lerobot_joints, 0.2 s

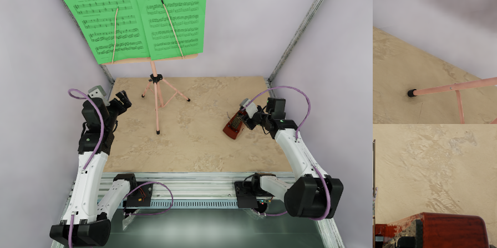R joints -3 66 48 -28 -26 -44, 324 -243 184, 65 41 -64, 68 -68 26, 37. L joints 1 49 53 -21 -5 -27, 315 330 329, 95 12 -28, 23 -88 41, 87. Camera -111 26 845, 50 1 -87, 0 -100 -1
{"right_j1.pos": -3.2, "right_j2.pos": 65.6, "right_j3.pos": 48.1, "right_j4.pos": -27.8, "right_j5.pos": -26.5, "right_j6.pos": -44.1, "right_grip.pos": 43, "left_j1.pos": 0.8, "left_j2.pos": 48.8, "left_j3.pos": 53.4, "left_j4.pos": -21.1, "left_j5.pos": -5.5, "left_j6.pos": -26.6, "left_grip.pos": 100}

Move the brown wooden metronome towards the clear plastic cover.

{"right_j1.pos": -3.1, "right_j2.pos": 66.9, "right_j3.pos": 46.5, "right_j4.pos": -27.6, "right_j5.pos": -31.3, "right_j6.pos": -44.7, "right_grip.pos": 30, "left_j1.pos": 0.8, "left_j2.pos": 48.8, "left_j3.pos": 53.4, "left_j4.pos": -21.1, "left_j5.pos": -5.5, "left_j6.pos": -26.6, "left_grip.pos": 100}
